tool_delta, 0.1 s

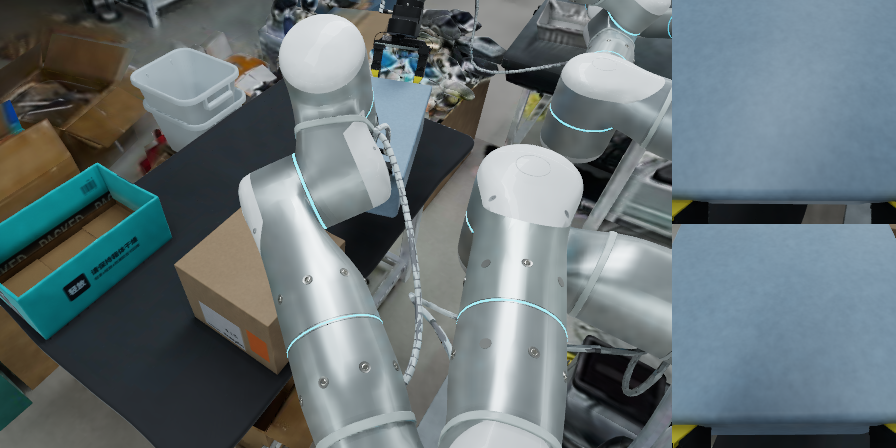R 145 616 1023, -15 86 -48, -95 1 30, 85. L 47 620 687, 15 87 46, 96 -1 -29, 85. Camera 917, 0 74 68, 100 0 0

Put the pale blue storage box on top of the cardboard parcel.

R518503499499500499500 L498490484500501501500
